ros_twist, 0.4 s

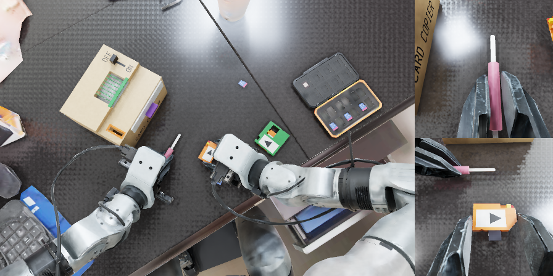R 245 -89 33, 62 53 -58, 64 -77 -2, 39. L 272 0 19, 51 -62 -59, -77 -64 1, 10. Camera 142 -47 720, 19 -6 -98, -35 -94 -1

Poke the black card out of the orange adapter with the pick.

right_twist: {linear: {x: 0.012, y: 0.007, z: -0.039}, angular: {x: -0.01, y: 0.01, z: -0.22}}
right_gripper: {position: 0.000}
left_twist: {linear: {x: 0.001, y: 0.001, z: 0.003}, angular: {x: -0.01, y: 0.02, z: 0.02}}
left_gripper: {position: 0.000}
